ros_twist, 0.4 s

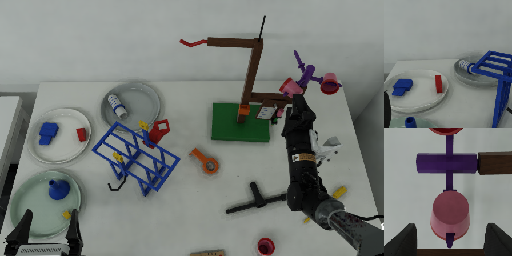R 430 -236 242, 100 -3 1, 1 3 -100, 48. L 185 298 199, 100 1 -8, 1 -100 -2, 89. Camera -12 5 912, 50 0 -87, 0 -100 0

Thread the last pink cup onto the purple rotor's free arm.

right_twist: {linear: {x: 0.005, y: -0.009, z: 0.003}, angular: {x: -0.10, y: 0.07, z: 0.02}}
right_gripper: {position: 0.049}
left_twist: {linear: {x: 0.000, y: 0.000, z: 0.000}, angular: {x: 0.00, y: 0.00, z: 0.00}}
left_gripper: {position: 0.089}
